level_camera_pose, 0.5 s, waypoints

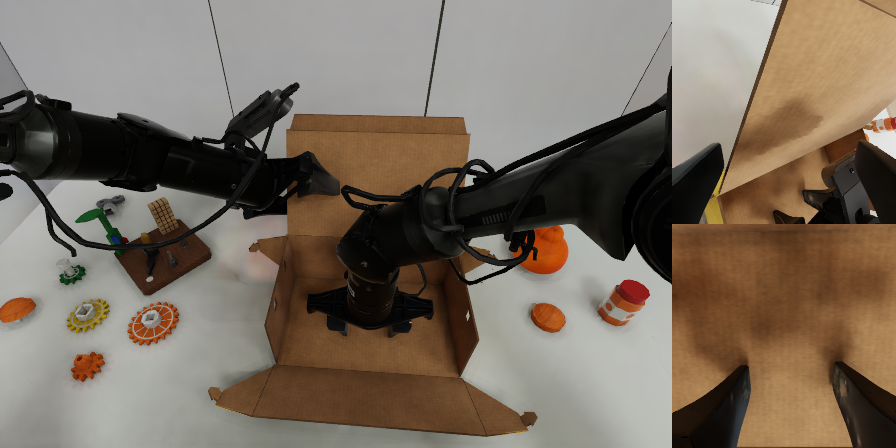R 38 476 286, 2 98 17, 100 0 -8, 59. L -49 321 402, 69 60 41, 72 -60 -34, 95. Camera 491, -1 68 73, 100 2 0
R509619321502598517600500492059 L488580351569560541572440466095

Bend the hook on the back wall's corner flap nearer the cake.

R513625318507599511599494492060 L477569348564565541567426512039
